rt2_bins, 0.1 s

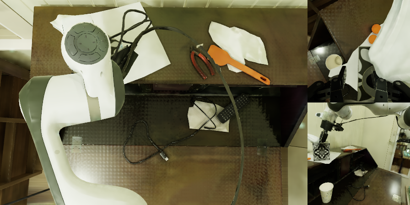R 751 227 380, 16 27 -95, 86 -51 0, 49. Camera 564 26 1091, 9 0 -100, -2 -100 -1

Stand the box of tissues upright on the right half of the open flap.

0 128 128 128 128 128 128 114
